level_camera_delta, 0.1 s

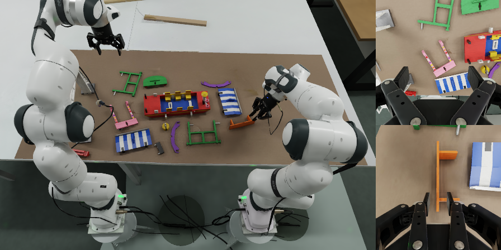R 373 1058 598, -46 86 -24, -26 13 96, 32. L -343 777 764, -1 100 -5, 100 1 -2, 88. Camera 1126, 2 89 46, 100 -2 0

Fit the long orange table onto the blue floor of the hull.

R495501495501501500499 L500500500
